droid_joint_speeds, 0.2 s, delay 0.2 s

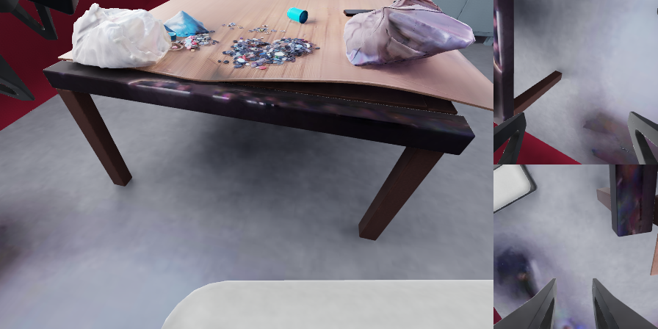R joints -115 71 -83 -91 13 38 -99, 409 -358 201, 1 0 -100, 90 -43 1, 30. L joints -104 109 -69 -132 14 16 -77, 350 310 199, 40 -1 -92, -92 1 -40, 89. Torso joints 200. Base. Camera 62 60 317, 70 0 -71, 0 -100 0

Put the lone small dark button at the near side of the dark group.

[0.00, 0.00, 0.00, 0.00, 0.00, 0.00, 0.00, 0.67, 0.00, 0.00, 0.00, 0.00, 0.00, 0.00, 0.00, 0.01, 0.000, 0.047, 0.020, 0.00]
